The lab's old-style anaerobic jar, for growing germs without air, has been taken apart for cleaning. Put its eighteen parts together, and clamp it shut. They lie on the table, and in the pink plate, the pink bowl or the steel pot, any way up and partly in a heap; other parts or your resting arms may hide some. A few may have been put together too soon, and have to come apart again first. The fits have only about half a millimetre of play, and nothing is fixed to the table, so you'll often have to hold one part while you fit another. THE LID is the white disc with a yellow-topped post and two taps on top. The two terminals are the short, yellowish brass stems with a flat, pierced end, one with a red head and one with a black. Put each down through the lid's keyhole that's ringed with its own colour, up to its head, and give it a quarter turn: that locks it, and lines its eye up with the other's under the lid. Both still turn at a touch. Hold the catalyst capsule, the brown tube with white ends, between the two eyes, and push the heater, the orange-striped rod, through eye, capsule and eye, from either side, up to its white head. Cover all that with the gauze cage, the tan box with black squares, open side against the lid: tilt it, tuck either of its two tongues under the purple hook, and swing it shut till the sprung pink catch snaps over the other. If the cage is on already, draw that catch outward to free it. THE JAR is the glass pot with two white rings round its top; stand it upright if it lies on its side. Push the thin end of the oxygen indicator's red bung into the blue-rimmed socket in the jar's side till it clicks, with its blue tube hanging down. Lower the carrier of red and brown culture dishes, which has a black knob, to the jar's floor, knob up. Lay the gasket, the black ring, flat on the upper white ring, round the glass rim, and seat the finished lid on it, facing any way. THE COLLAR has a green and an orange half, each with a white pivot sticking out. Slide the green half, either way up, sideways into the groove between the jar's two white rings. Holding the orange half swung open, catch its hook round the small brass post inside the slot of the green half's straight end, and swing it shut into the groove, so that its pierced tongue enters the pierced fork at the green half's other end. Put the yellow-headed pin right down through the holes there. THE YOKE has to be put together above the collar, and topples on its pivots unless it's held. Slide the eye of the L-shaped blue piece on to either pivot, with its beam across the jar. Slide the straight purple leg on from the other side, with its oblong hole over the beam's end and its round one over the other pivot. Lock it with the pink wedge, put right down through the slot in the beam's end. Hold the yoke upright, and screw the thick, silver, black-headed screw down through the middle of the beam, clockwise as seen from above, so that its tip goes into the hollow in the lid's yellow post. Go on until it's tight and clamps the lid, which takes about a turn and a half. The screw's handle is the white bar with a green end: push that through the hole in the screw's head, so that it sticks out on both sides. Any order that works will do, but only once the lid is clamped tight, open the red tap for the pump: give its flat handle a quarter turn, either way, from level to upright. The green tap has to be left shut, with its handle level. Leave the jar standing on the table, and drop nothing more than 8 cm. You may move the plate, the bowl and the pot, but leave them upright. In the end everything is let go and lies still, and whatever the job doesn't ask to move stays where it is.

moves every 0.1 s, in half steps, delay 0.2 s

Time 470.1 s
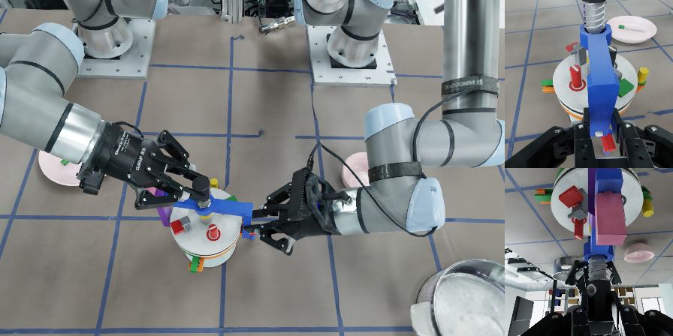C561 R488638315582556489512501599028 L507666313421560512516501599026

R500510502
R500510502
R500510502
R500512502
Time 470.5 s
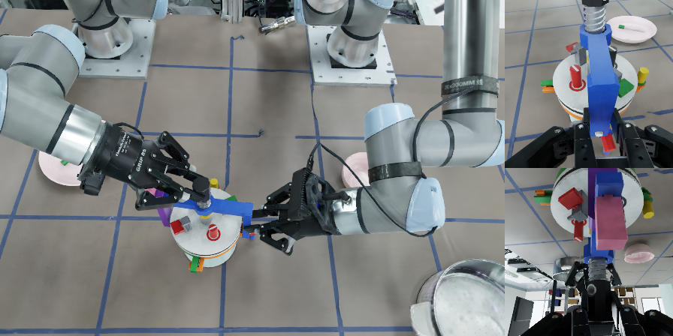C561 R488639316582556489512501599028 L507666313421560512516501599026

R500512502
R500512502
R500506502
R500504502
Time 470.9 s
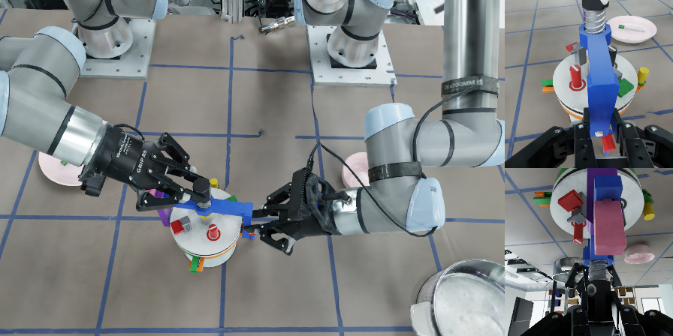C561 R488640316582556489512501599028 L507666313421560513516501599026

hold
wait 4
R500500500500500500514
R500500500500500500506
R500500500500500500506
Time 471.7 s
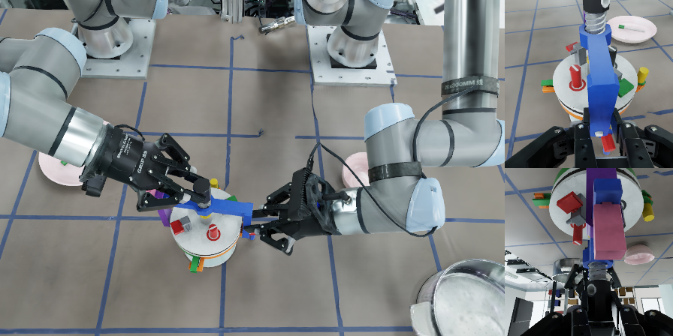C561 R488640316582556489512501599028 L507666313421560513516501599026

R500500500500500500506
R500500500500500500506
R500500498500500500495
R500500498500500510500
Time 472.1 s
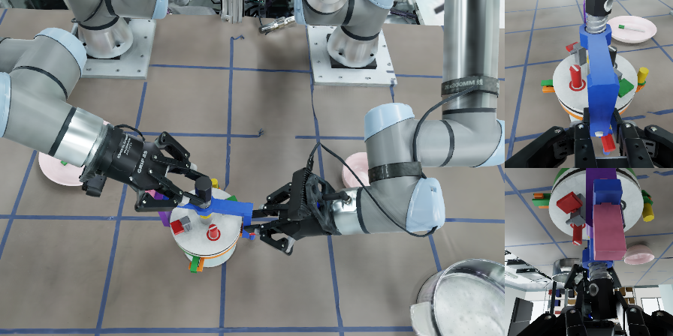C561 R488640316582556489512501599036 L507666313421560513516501599026

R500500498502500520500
R500500498505500534500
R500496498505500546500
R500496500507502554500
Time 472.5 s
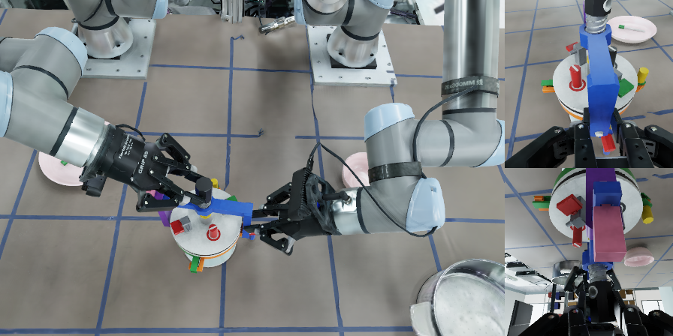C561 R488641316580559490512501599034 L507666313421560513516501599026

R498494500507502560500
R498494500507502562500
R498492498507502564500
R498492498507500564500
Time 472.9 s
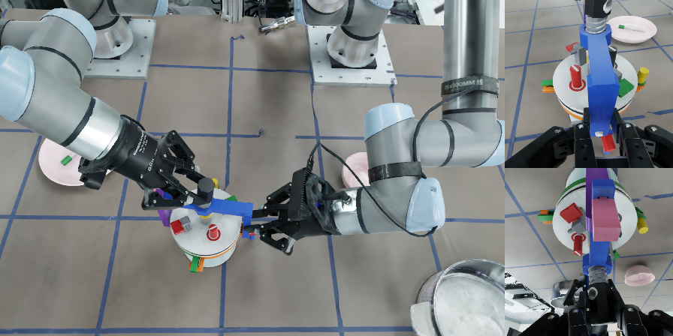C561 R488642316566575492512500599034 L507666313421560512516501599026

R498494498509500564500
R496494498509500564500
R496494500509500564500
R496494500509502564500
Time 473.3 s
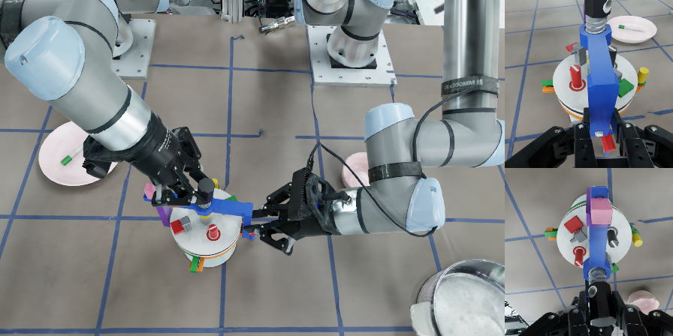C561 R488641316544590495513500599034 L507666313421560512516501599026

R498494500507502562500
R498494498507502558500
R498494498507500552500
R500494498505500538500
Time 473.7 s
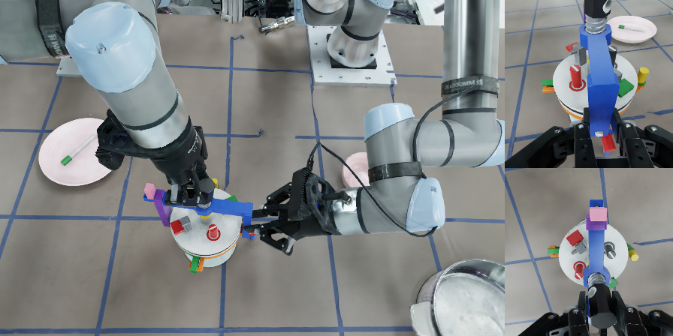C561 R487641316519598498513499599034 L507666313421560512516501599026

R500494498502500524500
R500494498500500514500
R500496498500500506500
hold
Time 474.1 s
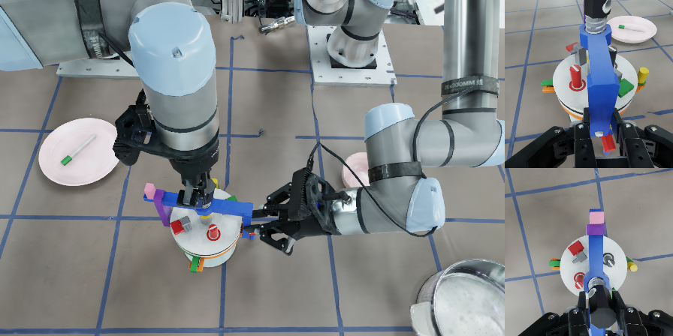C561 R487641316502600501513499599034 L507666313421560512516501599026

hold
hold
hold
hold
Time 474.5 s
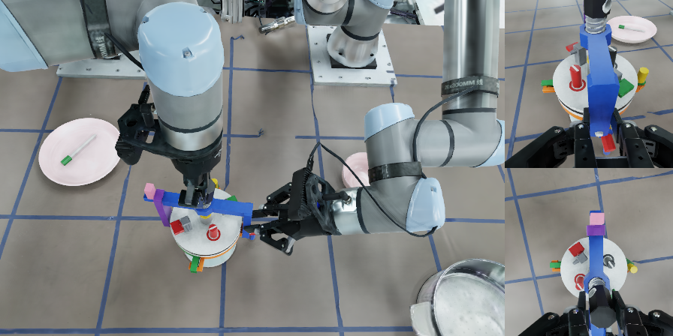C561 R487641316500600501513499599034 L507666313421560512516501599026

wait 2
R502500502498500504500
R504500502498498508500
R506500502498498514500
R506500502498498516500
R506502502498498514500
R506502502498498514500
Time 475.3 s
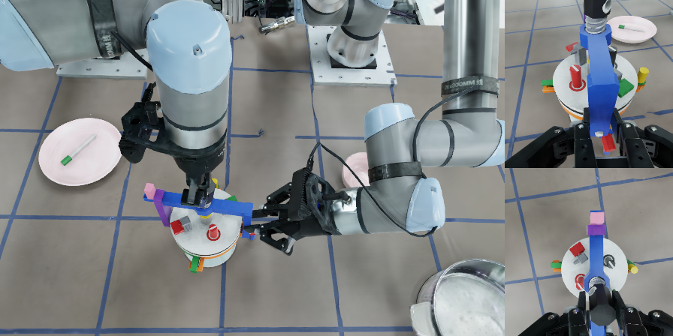C561 R487640316497600500513500599034 L507666313421560512516501599026

R506502500498498514500
R504500500498498512500
R502500500500498510467
R502500500500498506467
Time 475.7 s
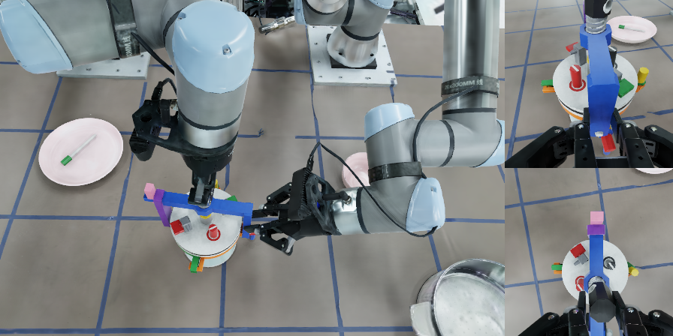C561 R488640316491600499512502599034 L507666313421560512516501599026

R500500500500500504467
hold
R500500500500500500472
R500500500500500500472
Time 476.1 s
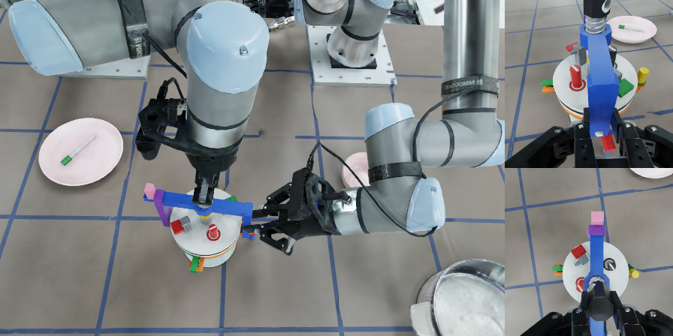C561 R488640316488599499511503599028 L507666313421560512516501599026

R498500500500500496472
R498500500502502494490
R496500500502504490490
R494500500502506486490
R494498500502506484490
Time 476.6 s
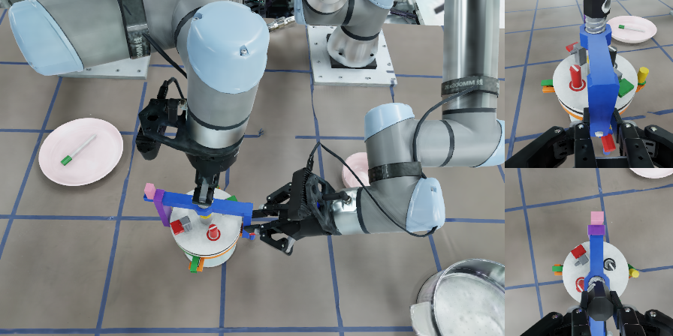C561 R488640316488599499512502599028 L507666313421560512516501599026

R494498500500508484490
R494498500500506488490
R494498500500506488490
R494498500500506490490
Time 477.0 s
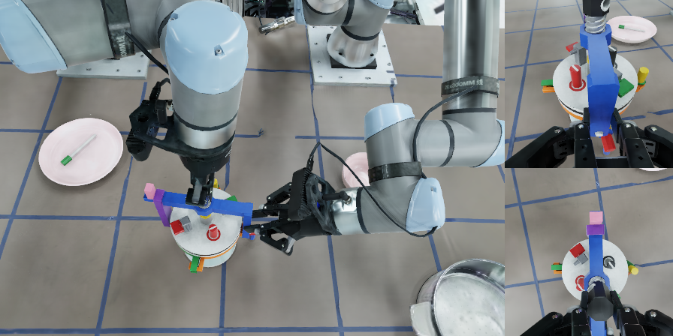C561 R488640316494600500514501599028 L507666313421560512516501599026

R496498500500504492490
R496498500500502494490
hold
hold
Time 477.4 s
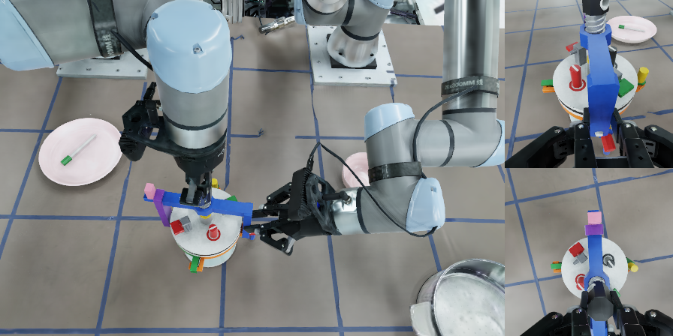C561 R487640316498600500516500599028 L507666313421560512516501599026

hold
hold
hold
hold
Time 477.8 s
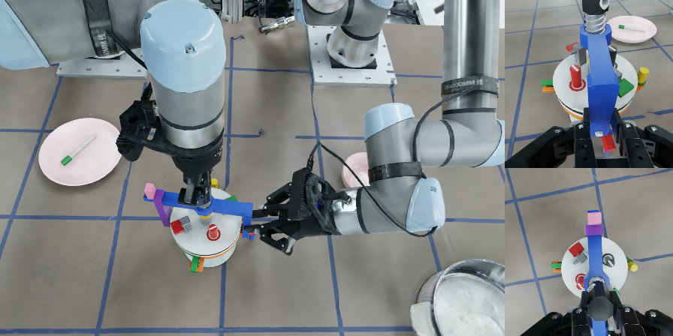C561 R487640316500600500517500599028 L507666313421560512516501599026

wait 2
R500500500500526500490
R500502500500550500490
R500502500500586500490
R500502500500614500490
R500504500500636500490
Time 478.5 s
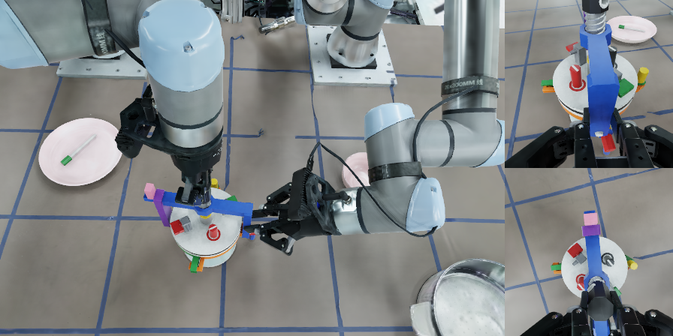C561 R487640316500600500525500597028 L507666313421560512516501599026

R500504500500650500490
R500504500500658500490
R500504500500662500490
R500506500500662500490
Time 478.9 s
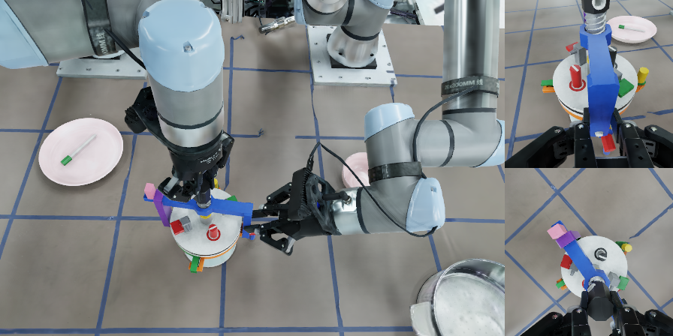C561 R487640316500600500570500571028 L507666313421560513516501599026

R500506500500664500490
R500506500500664500490
R500506500500664500490
R500506500500664500490
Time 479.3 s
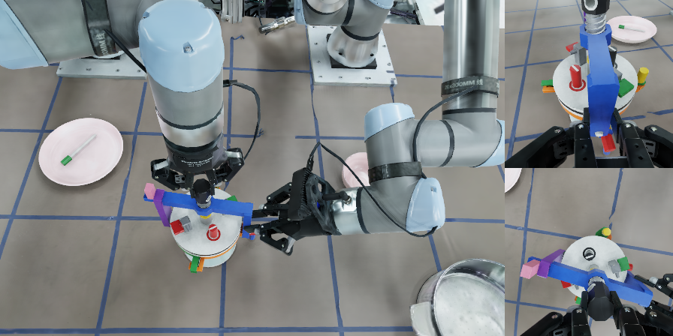C561 R487640316500600500599500512028 L507666313421560513516501599026

R500506500500664500490
R500506500500664500490
R502506500500664500490
R502506500500662500490
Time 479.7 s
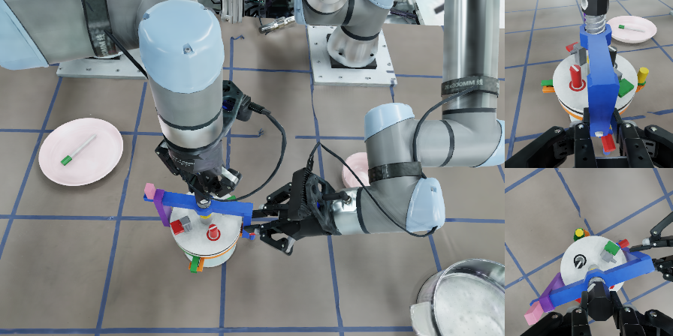C561 R487640316500600500584500446028 L507666313421560512516501599026

R502506500500662500490
R502506500500646500490
R500506500500632500490
R500504500500594500490
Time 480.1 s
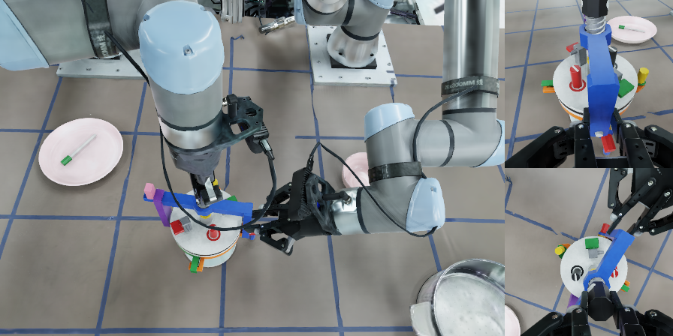C561 R487641316499600500532500405028 L507666313421560512516501599026

R500504500500562500490
R500504500500534500490
R500502500500516500490
R502502500500508500490
